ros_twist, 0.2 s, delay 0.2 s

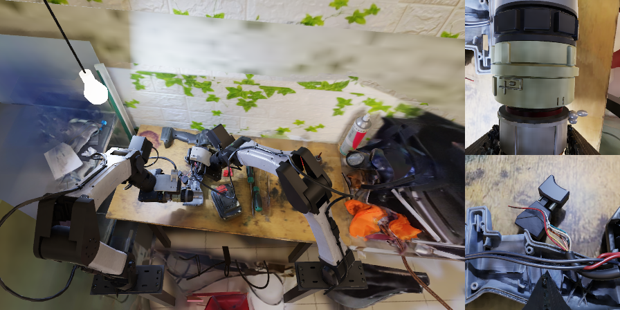R 344 102 54, 3 63 -78, 99 -10 -4, 0. L 247 215 82, 0 -33 -94, -100 4 -2, 42. Camera -140 7 938, 53 -2 -84, -2 -100 1

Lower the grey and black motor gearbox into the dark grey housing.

right_twist: {linear: {x: -0.005, y: -0.006, z: -0.010}, angular: {x: -0.03, y: 0.02, z: 0.00}}
right_gripper: {position: 0.000}
left_twist: {linear: {x: -0.004, y: 0.002, z: -0.081}, angular: {x: 0.01, y: 0.04, z: 0.01}}
left_gripper: {position: 0.026}
